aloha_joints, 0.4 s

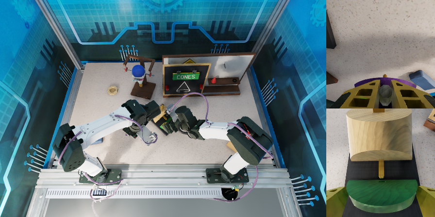R joints 43 90 35 13 1 0, 282 -39 67, 54 51 -67, 69 -73 0, 78. L joints -49 88 72 -77 -15 75, 188 137 149, 17 21 -96, -79 61 -1, 12. Camera -158 -4 961, 50 0 -87, -1 -100 -1
[-0.852, 1.535, 1.248, -1.339, -0.257, 1.313, 0.13, 0.746, 1.572, 0.618, 0.225, 0.010, -0.004, 0.83]

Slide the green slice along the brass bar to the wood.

[-0.852, 1.535, 1.248, -1.339, -0.257, 1.313, 0.00, 0.747, 1.588, 0.627, 0.228, 0.008, 0.002, 0.77]
